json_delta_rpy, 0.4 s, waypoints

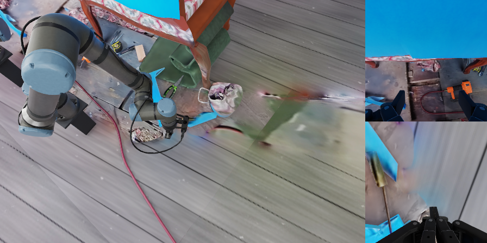R 222 -799 123, 0 0 -100, -93 -38 0, 0. L 367 357 648, 47 -1 -89, -2 -100 0, 88. Camera -56 -1095 1188, 31 24 -92, 56 -83 -3

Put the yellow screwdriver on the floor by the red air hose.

{"right": {"position": {"x": 137.9, "y": -0.1, "z": -25.2}, "rotation": {"roll": -0.2, "pitch": -0.3, "yaw": 14.2}, "grip": 0.46}}
